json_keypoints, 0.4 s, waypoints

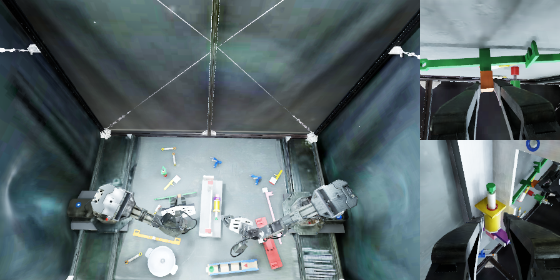R -37 -75 86, 34 67 -66, -2 71 70, 21. L 63 143 53, 76 7 -65, -17 98 -9, 13. Camera -219 19 1244, 45 -2 -89, 1 -100 2
{"right": {"points": [-77.9, -154.9, 165.4, -36.1, -89.4, 71.7, -37.1, -60.2, 100.7]}, "left": {"points": [-27.8, 134.7, 131.4, 60.2, 159.4, 51.8, 65.7, 126.7, 54.8]}}

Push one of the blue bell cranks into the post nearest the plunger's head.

{"right": {"points": [-77.9, -155.0, 165.3, -36.0, -89.6, 71.5, -36.9, -60.4, 100.5]}, "left": {"points": [-27.2, 135.3, 131.2, 58.3, 169.5, 50.0, 67.1, 118.4, 54.3]}}
